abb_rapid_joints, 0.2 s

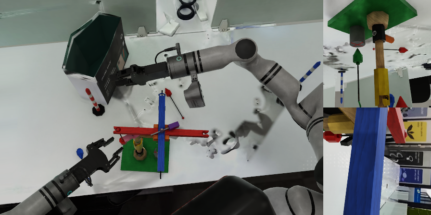R joints 29 94 -94 -74 112 53 -167, 469 -53 324, 45 87 -23, 3 24 97, 34. L joints -25 -96 106 58 -124 -69 -76, 359 49 206, 17 -94 -30, 99 16 6, 34. Camera 124 49 1017, 30 -20 -93, -57 -82 0
T_ROB_R: MoveAbsJ [28.9,93.8,-93.5,-74.4,111.8,53.5,-166.8], vmax, fine, tool0;
T_ROB_R: g_MoveTo 34.0;
T_ROB_L: MoveAbsJ [-24.6,-96.0,105.7,57.9,-123.9,-69.1,-75.6], vmax, fine, tool0;
T_ROB_L: g_MoveTo 34.0;

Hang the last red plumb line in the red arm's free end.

T_ROB_R: MoveAbsJ [29.2,90.4,-95.5,-75.3,108.2,52.8,-164.8], vmax, fine, tool0;
T_ROB_R: g_MoveTo 34.8;
T_ROB_L: MoveAbsJ [-23.4,-94.2,104.9,58.3,-124.6,-70.8,-75.5], vmax, fine, tool0;
T_ROB_L: g_MoveTo 34.7;
